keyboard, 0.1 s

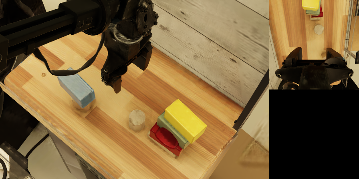R -12 509 297, -5 100 -8, -66 -9 -74, 52. Camera 615, 0 89 46, 100 0 0

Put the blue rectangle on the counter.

> a8 r6 w1 i1 e1 l1
